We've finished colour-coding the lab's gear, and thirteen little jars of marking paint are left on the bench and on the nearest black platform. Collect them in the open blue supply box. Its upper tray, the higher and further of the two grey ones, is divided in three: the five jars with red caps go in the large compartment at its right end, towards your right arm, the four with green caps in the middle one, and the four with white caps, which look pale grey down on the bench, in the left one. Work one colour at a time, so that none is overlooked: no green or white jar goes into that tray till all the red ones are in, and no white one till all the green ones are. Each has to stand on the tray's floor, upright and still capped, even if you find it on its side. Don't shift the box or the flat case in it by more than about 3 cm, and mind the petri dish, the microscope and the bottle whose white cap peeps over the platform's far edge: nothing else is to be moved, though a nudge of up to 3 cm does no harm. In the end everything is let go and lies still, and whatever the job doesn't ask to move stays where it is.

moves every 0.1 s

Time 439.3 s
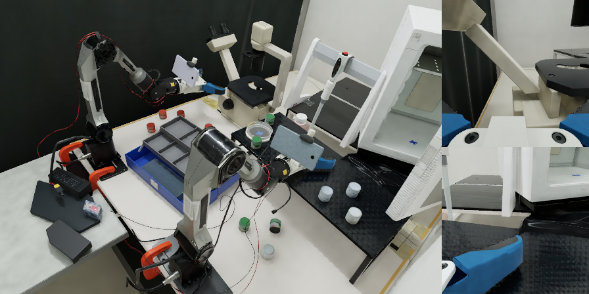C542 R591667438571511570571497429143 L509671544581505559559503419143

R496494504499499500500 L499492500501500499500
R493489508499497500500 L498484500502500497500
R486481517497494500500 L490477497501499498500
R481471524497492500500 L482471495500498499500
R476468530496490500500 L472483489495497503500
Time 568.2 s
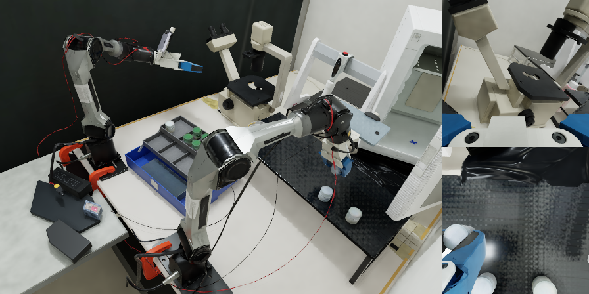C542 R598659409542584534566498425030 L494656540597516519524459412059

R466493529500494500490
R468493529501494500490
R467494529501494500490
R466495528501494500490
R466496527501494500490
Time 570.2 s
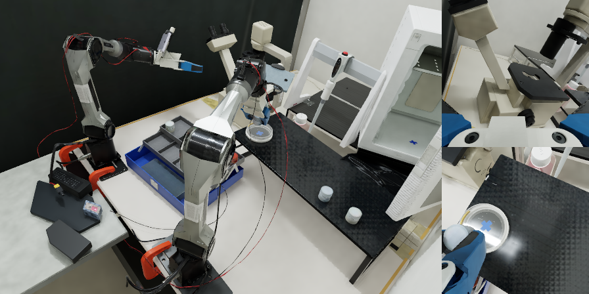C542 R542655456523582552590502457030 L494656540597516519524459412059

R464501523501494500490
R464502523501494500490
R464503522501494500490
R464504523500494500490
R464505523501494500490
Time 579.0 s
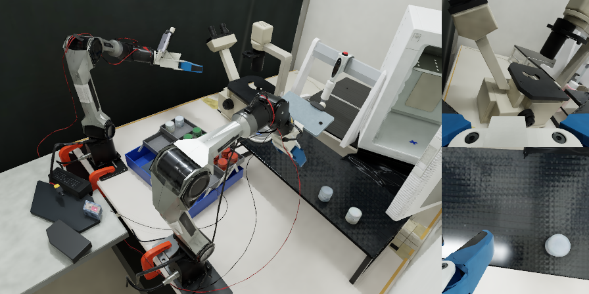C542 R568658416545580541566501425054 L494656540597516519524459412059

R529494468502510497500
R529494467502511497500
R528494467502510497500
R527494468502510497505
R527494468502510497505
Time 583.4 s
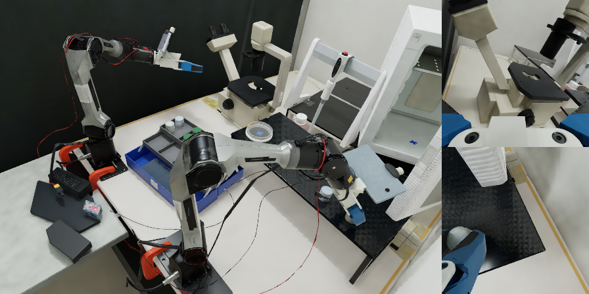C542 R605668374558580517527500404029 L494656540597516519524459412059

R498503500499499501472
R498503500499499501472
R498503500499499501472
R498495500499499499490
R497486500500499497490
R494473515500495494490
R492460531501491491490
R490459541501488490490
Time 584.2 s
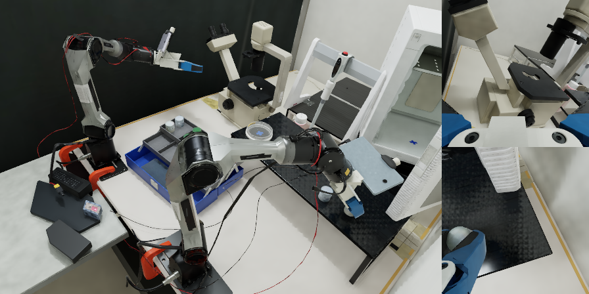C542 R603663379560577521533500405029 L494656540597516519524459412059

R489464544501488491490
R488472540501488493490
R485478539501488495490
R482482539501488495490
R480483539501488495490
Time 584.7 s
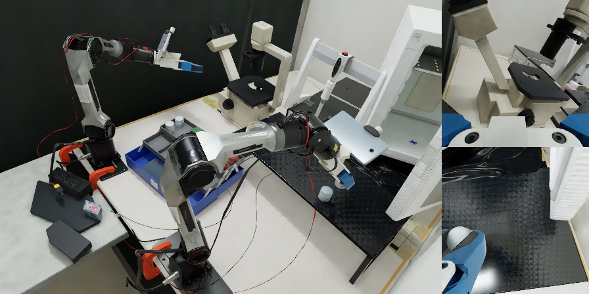C542 R599656394560574531547499412029 L494656540597516519524459412059

R477486539501488496490
R476490538500488497490
R476493536500488497490
R474495535500488498490
R473495535501488498490
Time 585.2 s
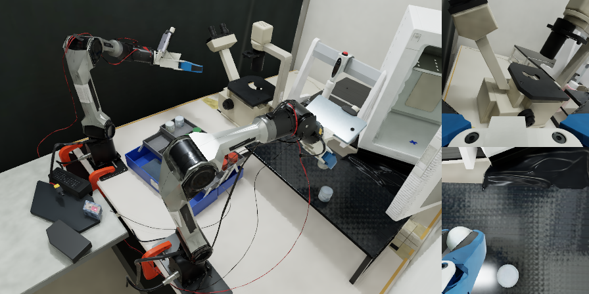C542 R588654412555572542563498422029 L494656540597516519524459412059

R473495534501488498490
R472495534501488498490
R471495534501488498490
R470495534501488498490
R470495533501488498490
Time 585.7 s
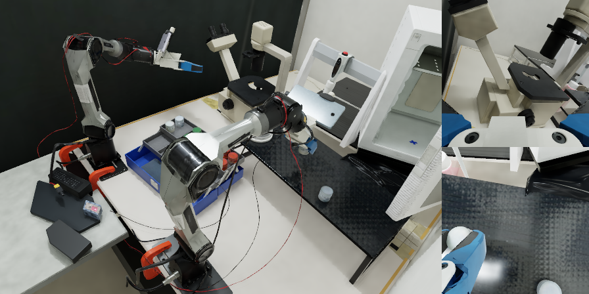C542 R576654427546572551576498435029 L494656540597516519524459412059

R470495532501488498490
R470496531501489498490
R470496531501488498490
R469497531501488498490
R469497531501489498490
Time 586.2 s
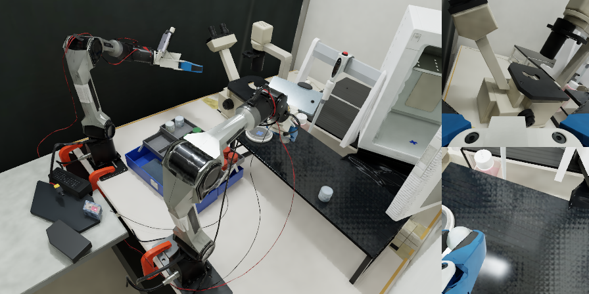C542 R563655439537572558586498448029 L494656540597516519524459412059

R468497531502488498490
R468496531502488498490
R468495530502489498490
R466495529502488499490
R465494529502488498490
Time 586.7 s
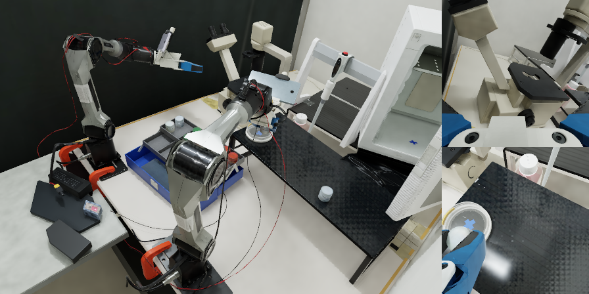C542 R548656450526573563593498463029 L494656540597516519524459412059

R466493529502489498490
R464493528502488498490
R463494527503489498490
R464495526503489498490
R463497525502489499490
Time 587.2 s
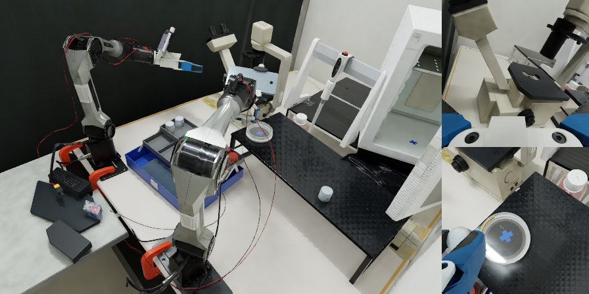C542 R533657460516573567598498479029 L494656540597516519524459412059

R464500525502489499490
R464501524502489499490
R462502523502489498490
R461503523502489498490
R462503523502489499490
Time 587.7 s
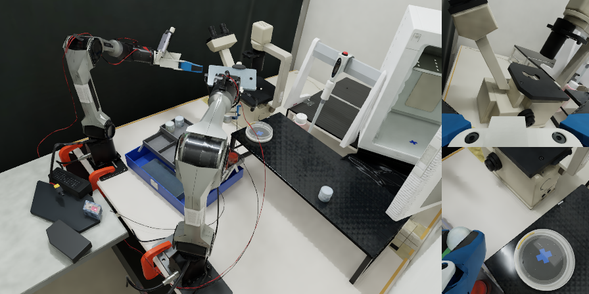C542 R517661468505574567600498495029 L494656540597516519524459412059

R463504522501490499490
R462505521501490498490
R461505520502490498490
R461506520502490499490
R462507520502491499490
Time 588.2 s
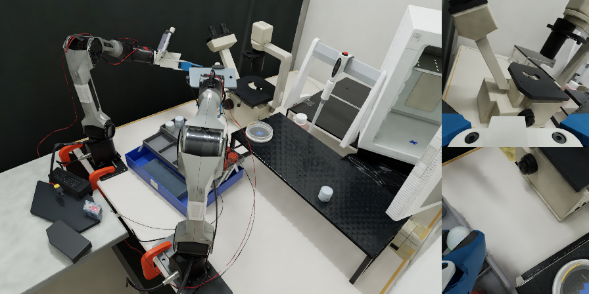C542 R501668475496576565600497509029 L494656540597516519524459412059

R462507519502491499490
R461507518502491499490
R461507518502491499490
R462506518503491499490
R473510514501494499490
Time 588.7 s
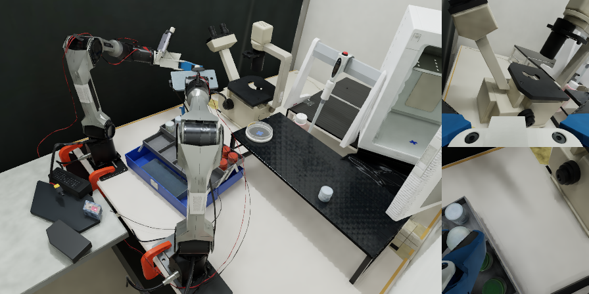C542 R486675480488577563598497522029 L494656540597516519524459412059

R485513510500496499490
R493514507499498499490
R496506506
R498504505500499499490
R498503505
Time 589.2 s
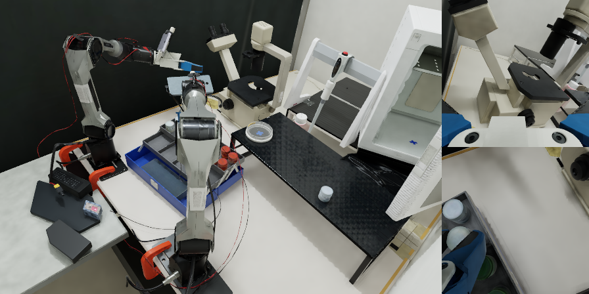C542 R483682481488580559597497524029 L494656540597516519524459412059

R498504505500499499490
R498501504
R498500504
R498500503501499499490
R498500503
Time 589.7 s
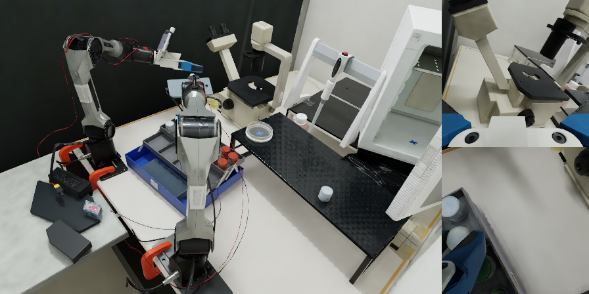C542 R483685481488581557597498524029 L494656540597516519524459412059

R498501503501499499490
R498502503
R498500503
R498498503
R498498502
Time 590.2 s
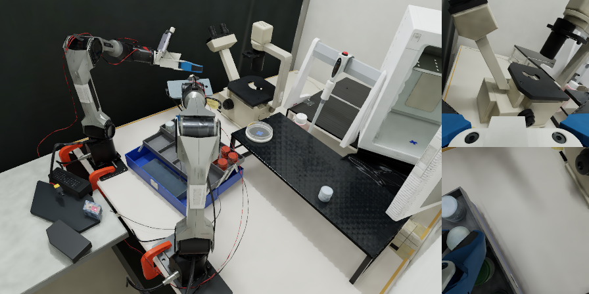C542 R483686481488581557597497524029 L494656540597516519524459412059

R498498501
R498498501
R498498501
R498498501
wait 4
R500499500499500500514
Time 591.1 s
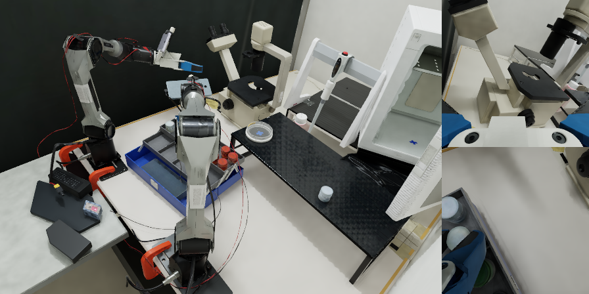C542 R483686482488581558597497525030 L494656540597516519524459412059

R500499500499500500511
R500498500500500500508
hold
hold
hold
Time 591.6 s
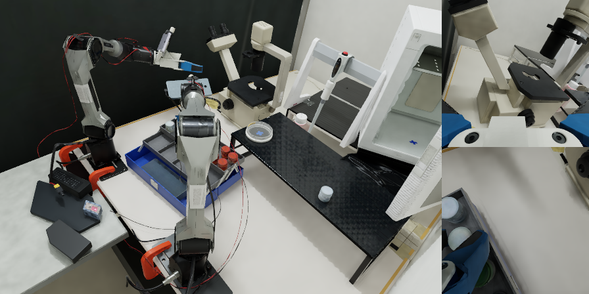C542 R483686482488581558597497525039 L494656540597516519524459412059

R501491500501500500500
R501483501503500500500
R511470493504503501500
R521460485504506502500
R529465478502508502500
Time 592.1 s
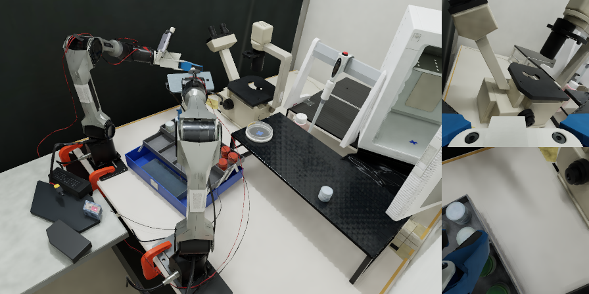C542 R485676480489578562597496522039 L494656540597516519524459412059

R535478474499510502500
R536490472497510502500
R535496469496511502500
R535497469496511502500
R535496469496511503500
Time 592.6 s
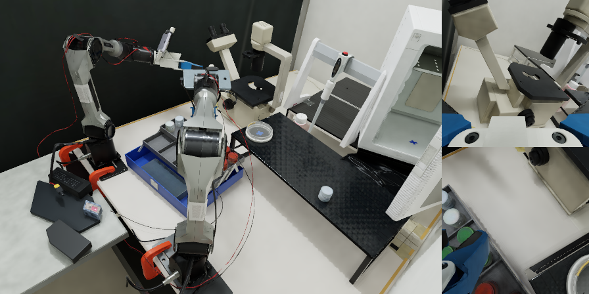C542 R499668469496579562600498509039 L494656540597516519524459412059

R535496469497511502500
R535497469497511502500
R533498469497511502500
R534499469496511502500
R534499468496512503500
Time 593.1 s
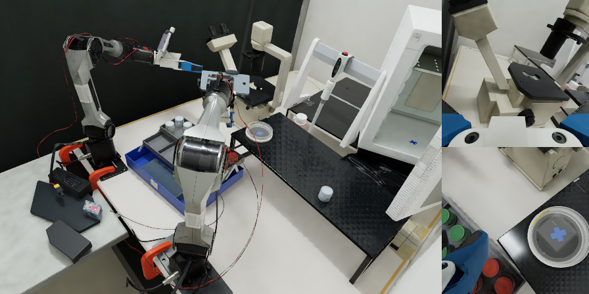C542 R514664458505580559600499494039 L494656540597516519524459412059

R534500468497512503500
R533500468497511502500
R533501468497511502500
R532501468497511502500
R532501468497511502507
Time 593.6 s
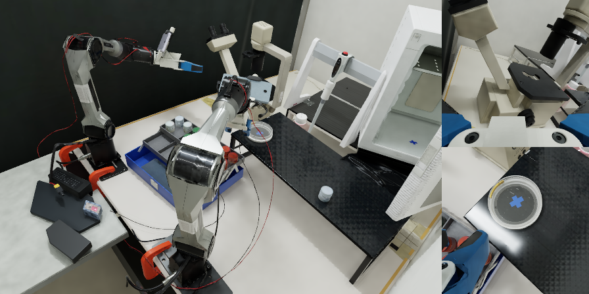C542 R528661446513582556597501477041 L494656540597516519524459412059

R532501468497511502507
R531501468497511502500
R531502467497512501500
R531501467497512501500
R530501468497512501500
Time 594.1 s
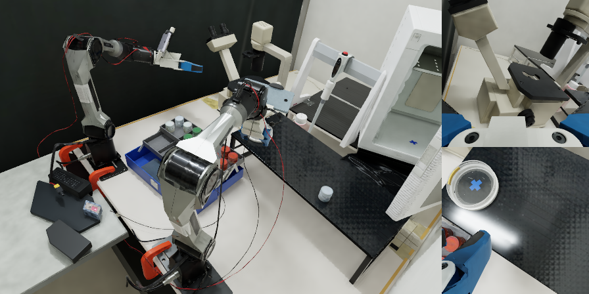C542 R542660434521583551592501460046 L494656540597516519524459412059

R531501467497512501507
R531499467497512501507
R531497468498511501500
R531496469499511501500
R531495470499511500500
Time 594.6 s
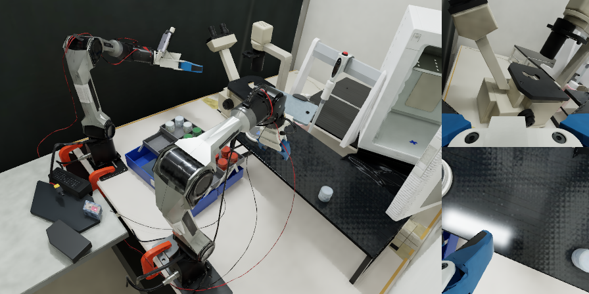C542 R556659421529585544583500445052 L494656540597516519524459412059

R531495471499512500500
R531495470499512500506
R532496469499512500506
R531498469498512501500
R531500470498511501500
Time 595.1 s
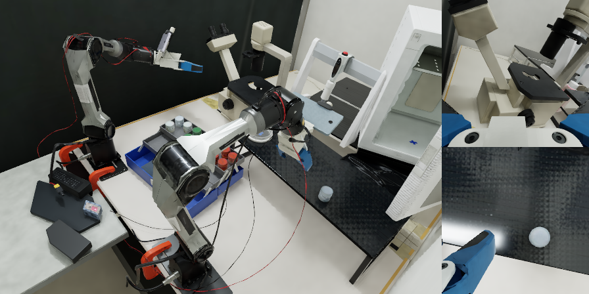C542 R569655408538585537572498431058 L494656540597516519524459412059

R532501470498511501500
R532502470498511501500
R532503470499512501500
R529504471499511502500
R526505474499509502500
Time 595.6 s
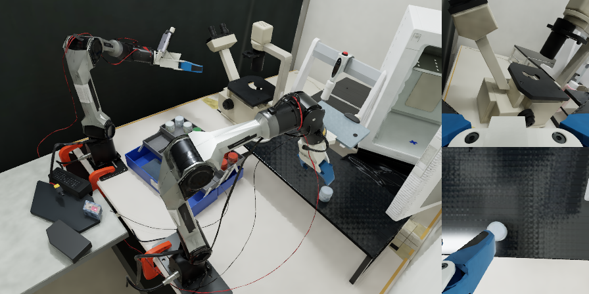C542 R582655396544585529560497420058 L494656540597516519524459412059

R518505483500506501500
R513510489499504502500
R512513493499503503500
R512514494499503503500
R510514496499502503500
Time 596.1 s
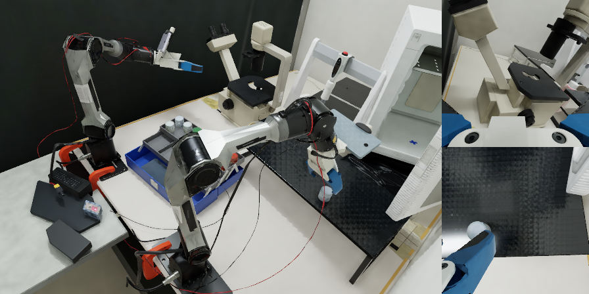C542 R586658392542587525555497417058 L494656540597516519524459412059

R508513498499501503500
R507512499
R506512499500501503500
R506512500
R505511500499500503500
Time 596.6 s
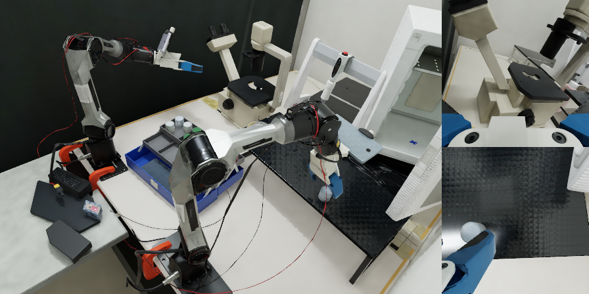C542 R587661391540589524555498416058 L494656540597516519524459412059

R504509500
R504508500
R502506500
R502506500
R502505500
R502505500
R502505500
R502505500
R502505500
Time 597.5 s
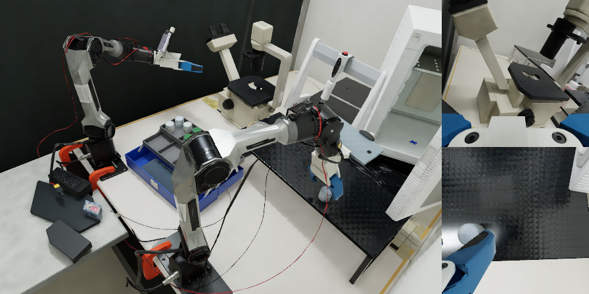C542 R588663392538589523555498416058 L494656540597516519524459412059

R502503499
R501502499
hold
hold
hold
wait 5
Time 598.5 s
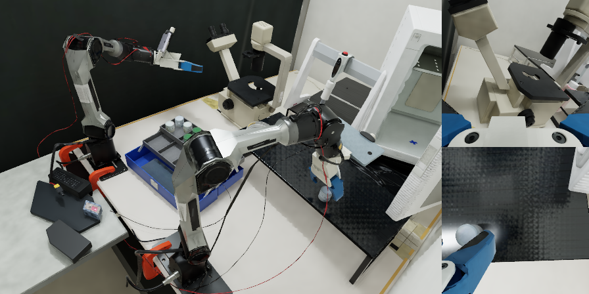C542 R588664392538589524555499416058 L494656540597516519524459412059

R501508500499500502500
R502515501499500504500
R501517501499500505500
R501514501499500504500
R500508500499500502460
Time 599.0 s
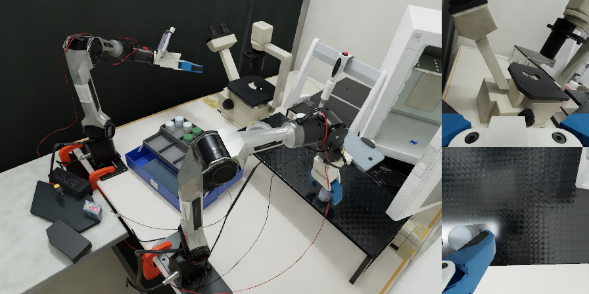C542 R589669392534591522555500416050 L494656540597516519524459412059

R500503500499500501460
R500500500500500500460
R500500500500500500471
R500499500500500500471
R500500500500500500471
R499492500501500498490
R498483499501500496490
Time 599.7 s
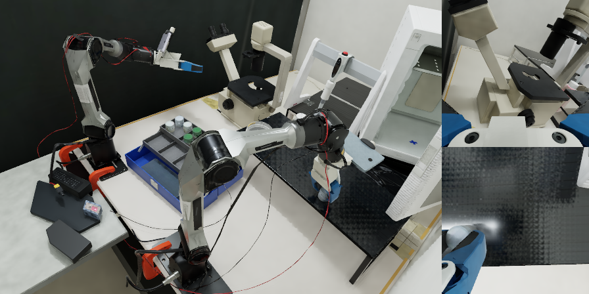C542 R589669392534592522555500416030 L494656540597516519524459412059

R488479508502498495490
R476476517502495495490
R471478521501494496490
R467485523501493498490
R465492523500492499490
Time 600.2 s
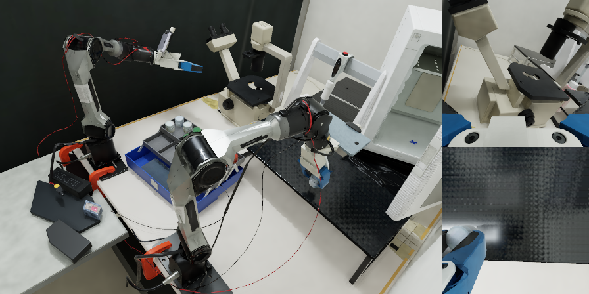C542 R580662400536589527561500421030 L494656540597516519524459412059

R463495523500492499490
R463496524500491500490
R463496525501491500490
R464496524501492500490
R463497524501492500490
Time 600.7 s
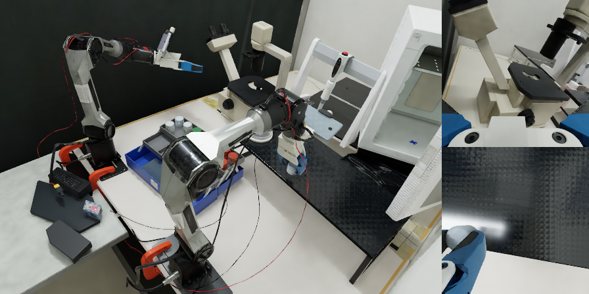C542 R566662411531589533572500430030 L494656540597516519524459412059

R464496524501491500490
R464496523501491500490
R464496523501491500490
R463497522501491500490
R464497522501491500490
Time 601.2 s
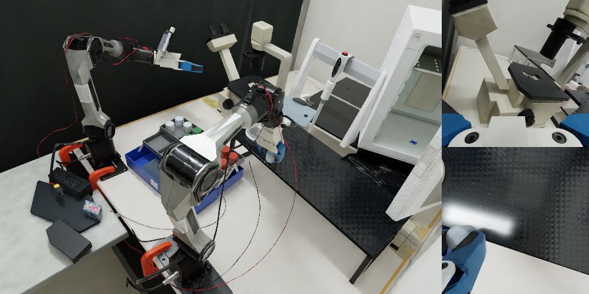C542 R551663422525589538581502442030 L494656540597516519524459412059

R464497522501491500490
R464497523501491500490
R465497522501491500490
R465499522501491501490
R466500523501491501490
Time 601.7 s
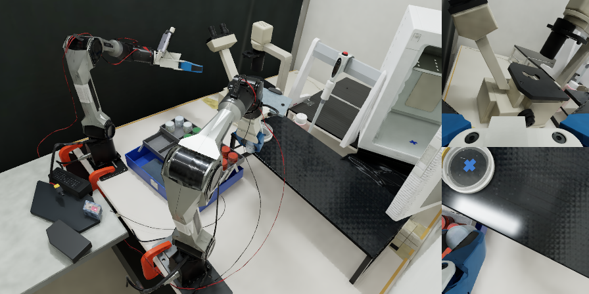C542 R536663432518589542589504454030 L494656540597516519524459412059

R466501525501491501490
R466500526501491500490
R467498528502491499490
R468496529503492499490
R468496530503492499490
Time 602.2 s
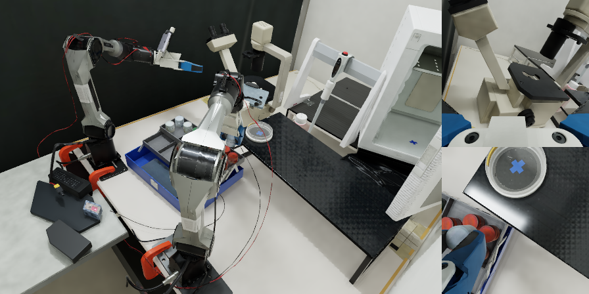C542 R521666441511590543594504467030 L494656540597516519524459412059

R467496530503492499490
R467496529503492499490
R466496529503493499490
R465496529503493499490
R466496528504493499490
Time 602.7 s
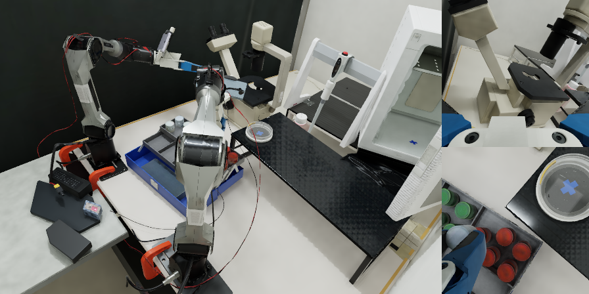C542 R506668452506590544598504479030 L494656540597516519524459412059

R465496528504493499490
R465496528503494498490
R465497528503494498490
R465498528503494498490
R465500527503494498490
